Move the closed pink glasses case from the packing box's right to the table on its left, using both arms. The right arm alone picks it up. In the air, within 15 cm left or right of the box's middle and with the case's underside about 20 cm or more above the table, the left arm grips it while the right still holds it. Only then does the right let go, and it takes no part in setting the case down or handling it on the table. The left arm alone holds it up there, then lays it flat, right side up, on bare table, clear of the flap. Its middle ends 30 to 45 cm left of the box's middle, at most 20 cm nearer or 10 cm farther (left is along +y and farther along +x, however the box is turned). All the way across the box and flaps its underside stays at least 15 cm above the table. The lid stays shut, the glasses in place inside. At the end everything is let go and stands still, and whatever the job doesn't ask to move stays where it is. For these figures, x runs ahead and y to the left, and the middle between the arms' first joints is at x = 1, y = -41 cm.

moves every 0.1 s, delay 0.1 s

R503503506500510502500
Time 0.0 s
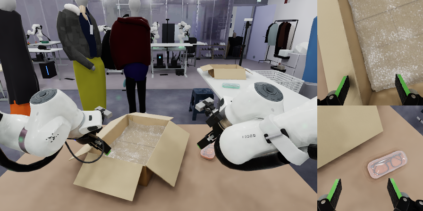C524 R550604400479580556579481558085e597506269 L443615402518587546585510448085e394506281

R507507513501520503500
R507509515502524503500
R505508513501526504500
R506505511501527504500
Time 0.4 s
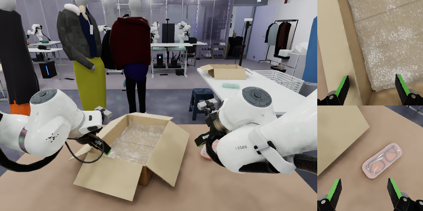C524 R553607405493579561595487528085e587507270 L443615402518587546585510448085e394506281

R506505512501527503500
R506505512501527503500
R506505512501527503500
R506505512501527503500
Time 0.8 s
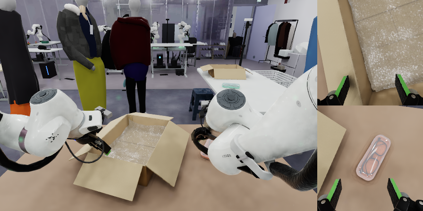C524 R556610410513578561599493488085e572510272 L443615402518587546585510448085e394506281

R506506511502527504500
R506507513501525504500
R507508514501523503500
R504504510500513501500
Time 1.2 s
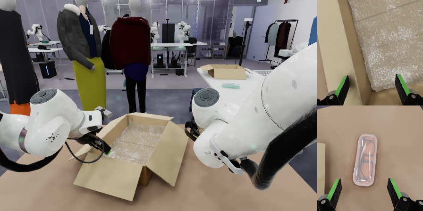C524 R559613415530579554588500452085e562514275 L443615402518587546585510448085e394506281

R501501504
hold
hold
hold
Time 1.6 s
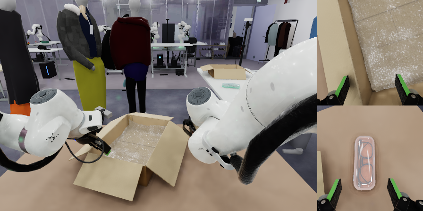C524 R559613416532579553586499449085e559515279 L443615402518587546585510448085e394506281

hold
R502510503
R504521507
R505532510
R504536509
R501530505
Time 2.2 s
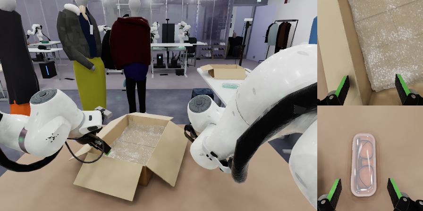C524 R561624418532579552586499449085e556517284 L443615402518587546585510448085e394506281

R499523503
R498516502
R499515502
R500508502501500501460
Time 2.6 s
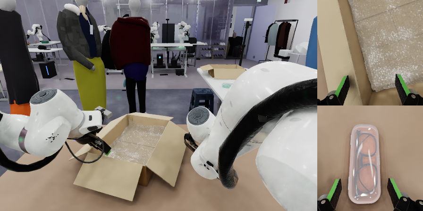C524 R561632419532579553586499449085e552520289 L443615402518587546585510448085e394506281

R499502501500500501460
R500499500500500500460
R500499500500500500460
R499500500500500500460
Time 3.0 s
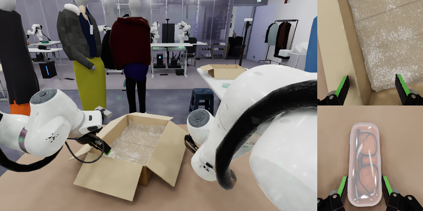C524 R561633419532579553586500449063e551521289 L443615402518587546585510448085e394506281

R500500500500500500460
R500489500500500500460 L500494500
R500478500 L500488500
R499458499 L500479500
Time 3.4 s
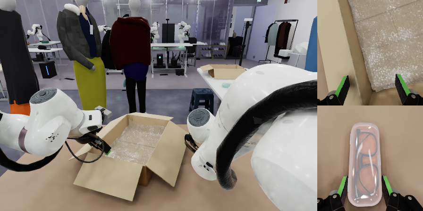C524 R561629419532578553586500449063e554519287 L443613402518587546585510448085e394506279

R499447499 L500475499
R499437499 L500472499500505499500
R500436499 L500470499500510498500
R499438499499489500490 L500471500499513497500
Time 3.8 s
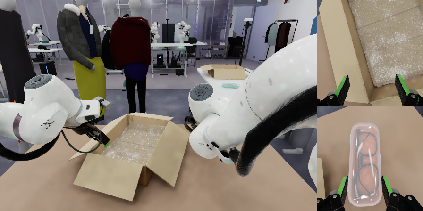C524 R561604419532578553586500449063e563514277 L443602402522587545581510442085e389507273

R499443499499479500490 L501473500499514497500
R498456498500474502490 L503475500499514497500
R495463498500473501490 L502476500499515496500
R484468498500472501490 L503475501499515496500
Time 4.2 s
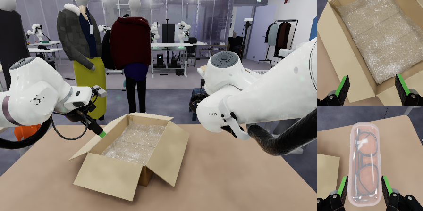C524 R559583419511578561599499483063e575510269 L444591402534586538567507426085e382508272

R478470499499473501490 L503475502499515496500
R470478500499473501490 L505475502499515497500
R467484500499472500490 L505475503499515497500
R462493499499472501490 L506475505499515497500
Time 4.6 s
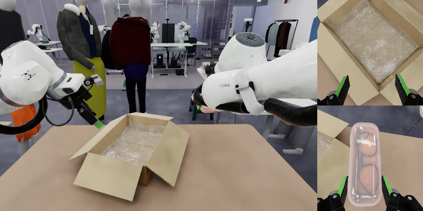C524 R547573418486579560597498524063e586507269 L445580403545585529549504413085e377509275

R462497500499473501490 L507476506499514497500
R462500501500473501490 L508477508499514496500
R462500501500473501490 L509478509499515496500
R462500500500472501490 L510480511499515497500
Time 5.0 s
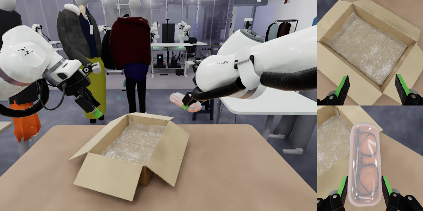C524 R531574418464579549579499561063e592506277 L448571405554582518529501404085e378508281

R462500500499472501490 L513480512500515497500
R462500501499473501490 L514483514500515497500
R462500501500473501490 L514485515499514497500
R461500501500473501490 L516489517499512498500
